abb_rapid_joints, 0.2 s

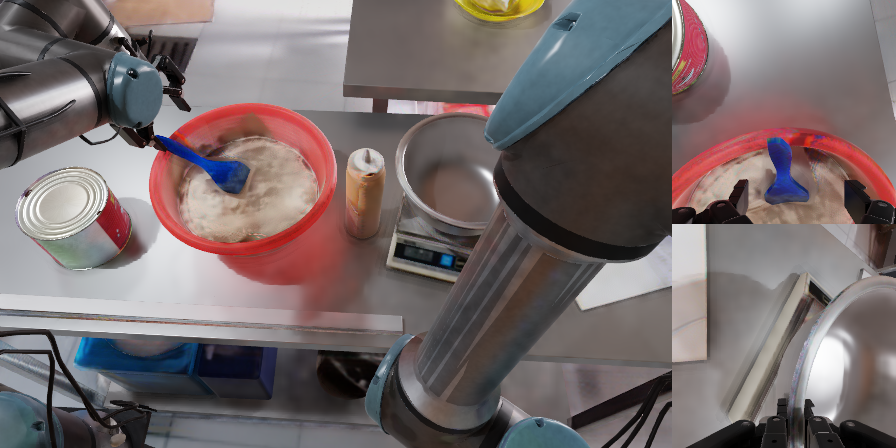R joints 55 -75 101 -91 -70 -56, 495 -373 142, -13 50 -86, -26 82 52, 14. L joints 72 -89 115 -126 -99 92, 507 228 183, 12 -21 -97, 92 -33 18, 79. Camera -46 -83 781, 53 3 -85, 5 -100 -1
T_ROB_R: MoveAbsJ [55.2,-75.1,100.9,-91.2,-70.2,-56.3], vmax, fine, tool0;
T_ROB_R: g_MoveTo 13.7;
T_ROB_L: MoveAbsJ [71.7,-89.0,114.9,-126.1,-99.4,91.8], vmax, fine, tool0;
T_ROB_L: g_MoveTo 79.2;

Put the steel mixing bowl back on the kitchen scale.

T_ROB_R: MoveAbsJ [55.3,-74.9,100.8,-91.1,-70.3,-56.6], vmax, fine, tool0;
T_ROB_R: g_MoveTo 50.5;
T_ROB_L: g_MoveTo 79.7;
